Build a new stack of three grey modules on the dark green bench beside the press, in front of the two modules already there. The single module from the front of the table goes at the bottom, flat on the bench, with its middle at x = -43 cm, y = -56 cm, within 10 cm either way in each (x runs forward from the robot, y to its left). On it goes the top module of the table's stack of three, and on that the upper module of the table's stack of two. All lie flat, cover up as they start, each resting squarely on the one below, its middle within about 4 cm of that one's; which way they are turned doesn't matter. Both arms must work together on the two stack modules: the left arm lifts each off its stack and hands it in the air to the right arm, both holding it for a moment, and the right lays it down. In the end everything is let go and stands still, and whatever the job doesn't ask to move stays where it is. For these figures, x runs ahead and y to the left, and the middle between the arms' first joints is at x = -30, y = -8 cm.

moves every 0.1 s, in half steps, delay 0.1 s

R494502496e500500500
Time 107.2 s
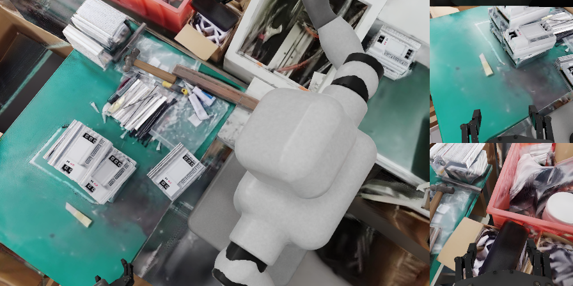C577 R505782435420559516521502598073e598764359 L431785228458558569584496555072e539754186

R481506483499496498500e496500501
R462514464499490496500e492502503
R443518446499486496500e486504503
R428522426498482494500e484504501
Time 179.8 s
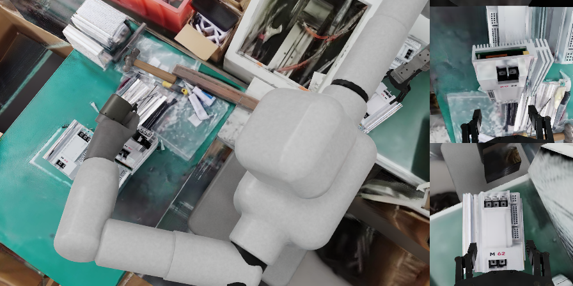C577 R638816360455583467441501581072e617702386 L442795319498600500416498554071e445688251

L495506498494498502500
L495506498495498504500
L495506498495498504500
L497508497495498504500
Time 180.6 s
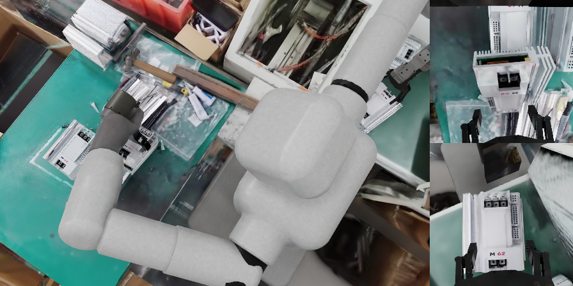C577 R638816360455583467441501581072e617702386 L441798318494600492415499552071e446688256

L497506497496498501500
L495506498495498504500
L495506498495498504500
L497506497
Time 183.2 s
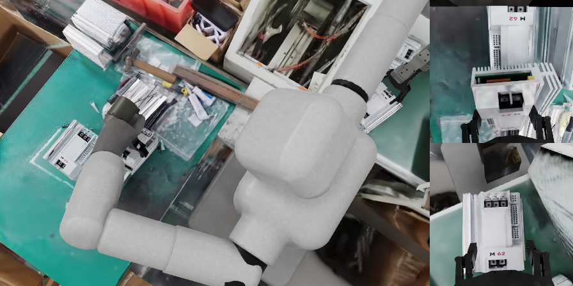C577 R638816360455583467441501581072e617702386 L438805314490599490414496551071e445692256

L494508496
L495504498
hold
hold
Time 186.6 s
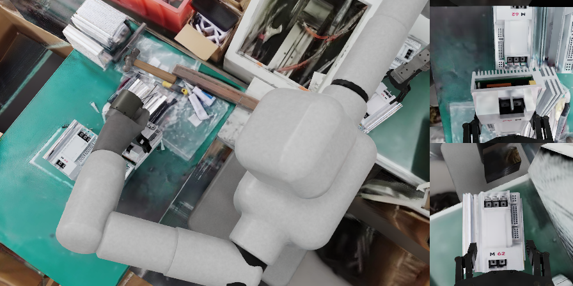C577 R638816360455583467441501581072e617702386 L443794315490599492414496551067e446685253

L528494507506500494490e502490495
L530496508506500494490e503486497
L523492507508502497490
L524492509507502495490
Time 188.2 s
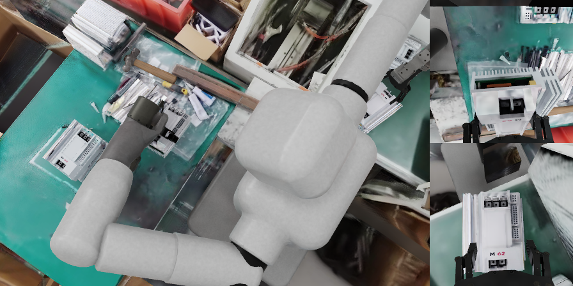C577 R638816360455583467441501581072e617702386 L465788323505599511414498552067e446681248

L529492511509500495490
L530494508508502493490e501494497
L530494508508500493490e504492499
L526492508507500495490
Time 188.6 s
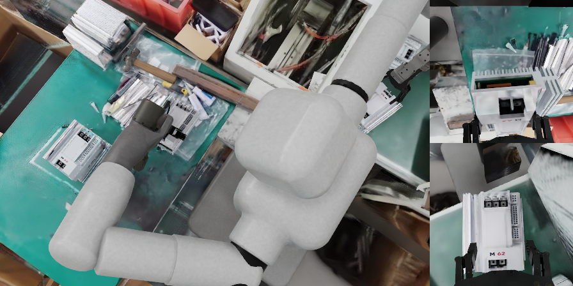C577 R638816360455583467441501581072e617702386 L470786325508598517414499552067e446681246

L519496506505502496490
L522494509507502495490
L525494510506500494490
L531494510508500493490
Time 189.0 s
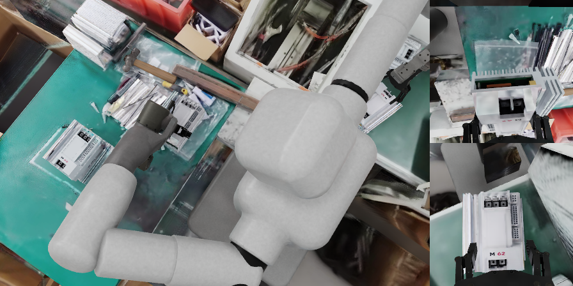C577 R638816360455583467441501581072e617702386 L475785326511597521415499552067e446681245

L531494510508500493490
L532492508508500493490
L531492510508502493490
L529494511506502494490
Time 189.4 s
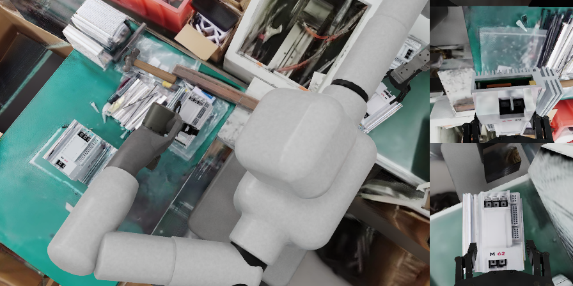C577 R638816360455583467441501581072e617702386 L480783328515595526415499552067e445682244

L524496509504500494490
L523496507507500495490
L523496507507500495490
L523496507504500494490
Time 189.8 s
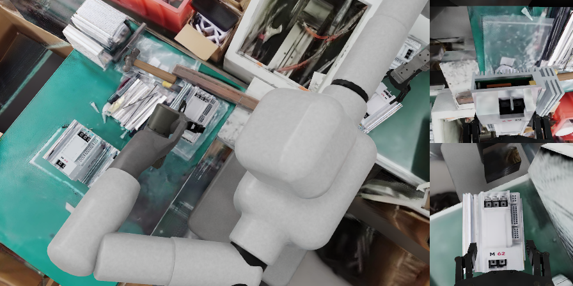C577 R638816360455583467441501581072e617702386 L485782330517594530415499552067e445683244

L522496507504500494490
L519496506505502496490
L518496504505502496490
L515496505505500496490
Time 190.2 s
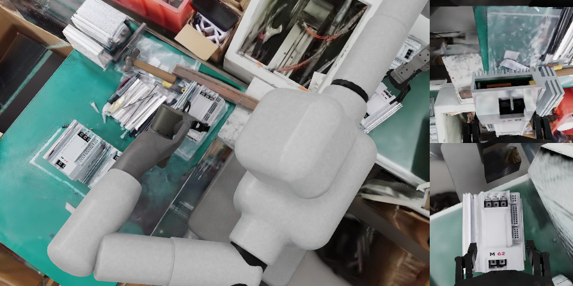C577 R638816360455583467441501581072e617702386 L488781330520593532415500553067e444684244

L513498506
L514498504503500497490
L514498504
L514498504502500495490
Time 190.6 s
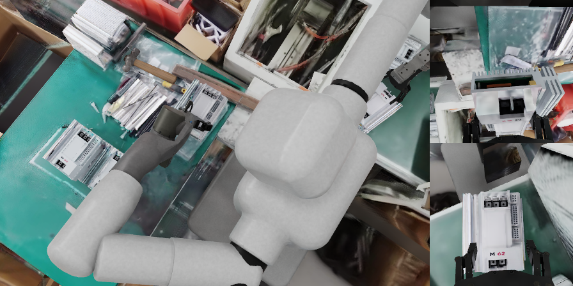C577 R638816360455583467441501581072e617702386 L489781331520592534415500553067e444684244

L512498504
L510498505
L510498505503500497490
L512498504
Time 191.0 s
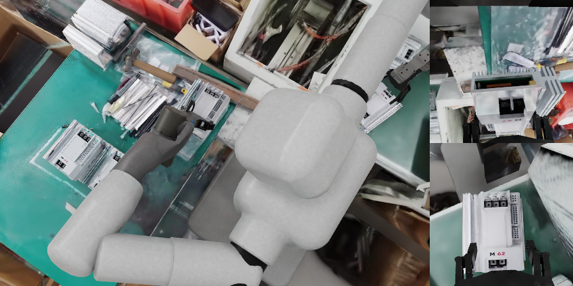C577 R638816360455583467441501581072e617702386 L491780332522591535415500552067e444684244

L511498502503500497490
L512498504
L512498504503500497490
L512498504505502496490
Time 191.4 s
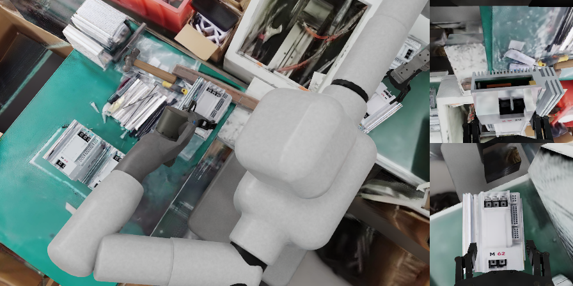C577 R638816360455583467441501581072e617702386 L492780332523591536415501552067e444685244

L512498504
L507500502
L507500502
L504500501
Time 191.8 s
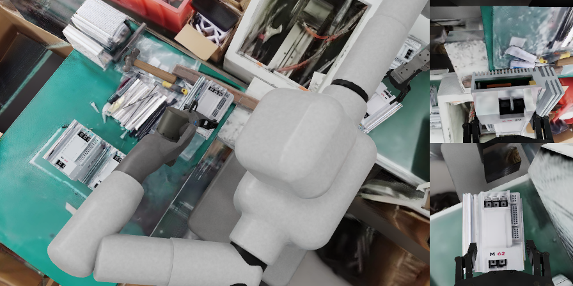C577 R638816360455583467441501581072e617702386 L493779333524590537415500553067e444685243

L504500501
L504500501
L504500501
hold
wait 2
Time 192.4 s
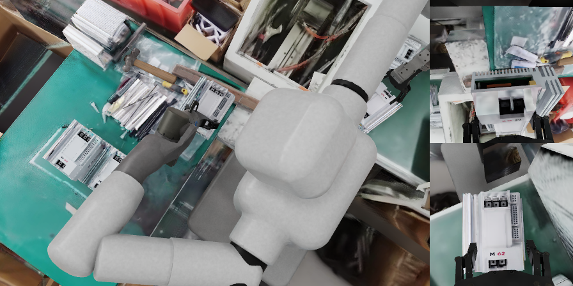C577 R638816360455583467441501581072e617701386 L494779333524590537415501553067e444685243

hold
R491494493
R484486484
R469476471502500499500
R457468462
R457468466502502499500
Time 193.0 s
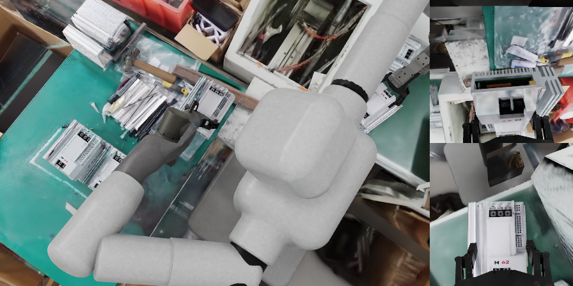C577 R634811354457584466440501580072e616693385 L494779333524590537415501553067e444686243

R458468466504500499500
R455466461
R453462455501500497500
R468474469
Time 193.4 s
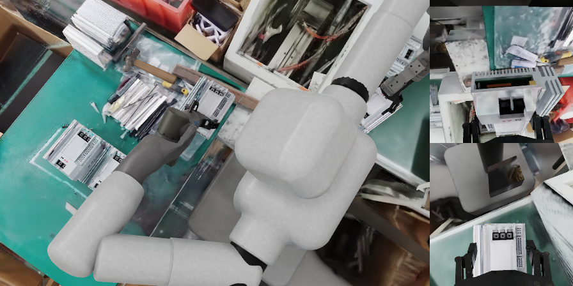C577 R625805346458585468440501580072e615682383 L494779333524590537415501553067e444686243

R465474472
R455472467
R444466462502500499500
R464478475e476476504
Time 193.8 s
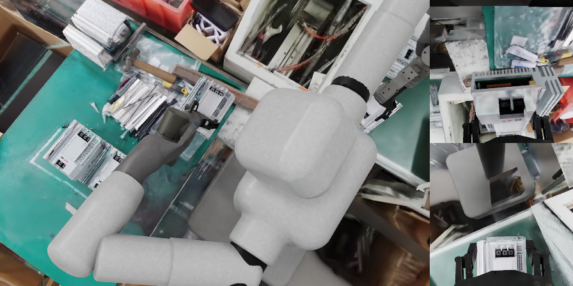C577 R616800340459586469440500580072e612674382 L494779333524590537415501553067e444686243

R457484485e475484507
R442486486496498501500
R428482489
R454488495
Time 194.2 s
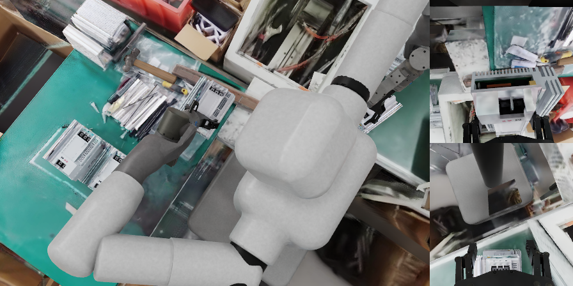C577 R607797337458585468440501580072e608669382 L494779333524589537415501553067e444686243

R453496506499500503500
R441502514497500503500e479494507
R426500517496498508500e480496509
R453498506495498504500
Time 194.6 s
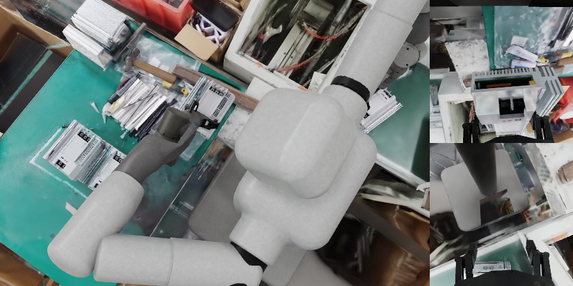C577 R596797339456584467440500580072e606666381 L494779333524589537415501553067e444686243

R453500510497498503500
R440502517498498505500
R429504521498498507500
R452502515
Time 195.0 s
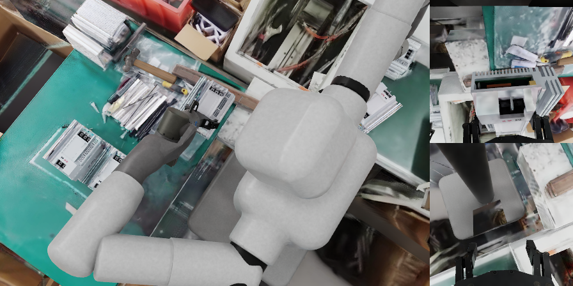C577 R583797342454581464439501579072e604666382 L494779333524589537415501553067e444686243

R450500513499498503500
R438502517497498503500
R424500520498496505500
R450500513
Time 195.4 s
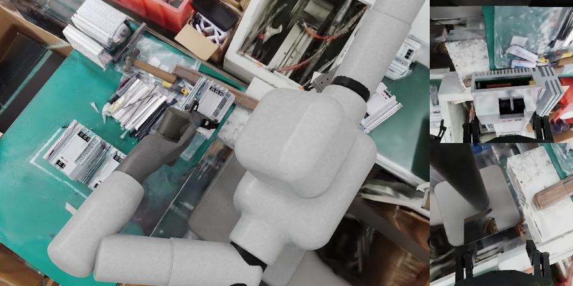C577 R572798346454580462438501579072e604665381 L494779333524589537415501553067e444686243

R449498511501496504500
R439500515
R426498517499496503500
R448498510e524514496
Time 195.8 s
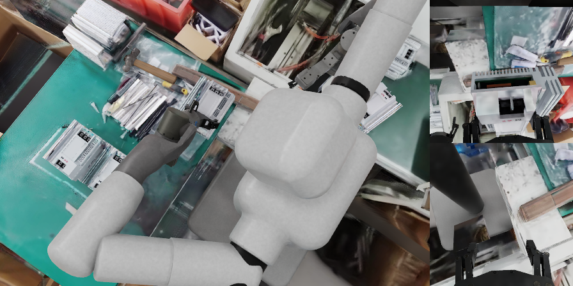C577 R560798349454580461437501578072e606667381 L494779333524589537415501553067e444686243

R447496512501494502500e530516494
R434496517503494501500
R420492519503494503500
R447494512
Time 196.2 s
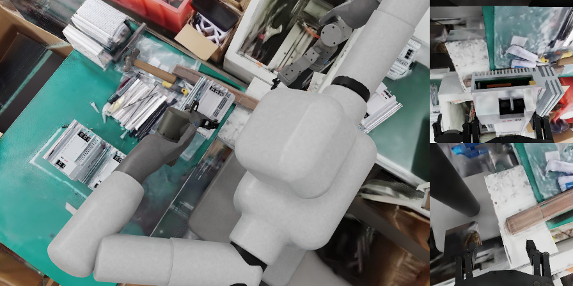C577 R551798351456580460434501575072e609670381 L494779333524589537415501553067e444686243

R449488511503494501500
R441484514505492496500e524532502
R425478516506490498500e527546505
R442480510503494503500
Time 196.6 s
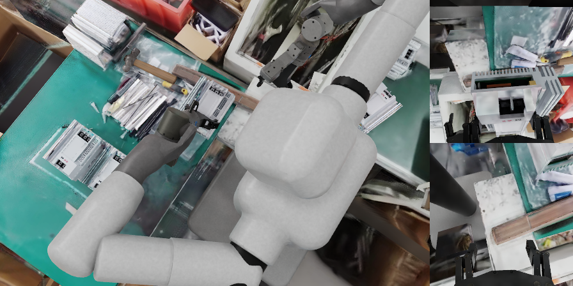C577 R540796354460582460431502572072e612675382 L494779333524589537415501553067e444686243

R434464510504490501500
R420446513506484494500
R405418512508478499500
R412408508510478499500
